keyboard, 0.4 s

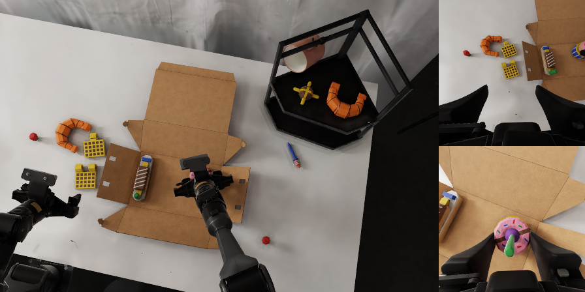R -53 1227 255, -13 89 43, 97 2 25, 66. L -416 1110 192, 14 87 48, 96 0 -28, 97. Camera 1272, 0 96 28, 100 0 0

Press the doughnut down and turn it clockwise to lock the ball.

R> z30
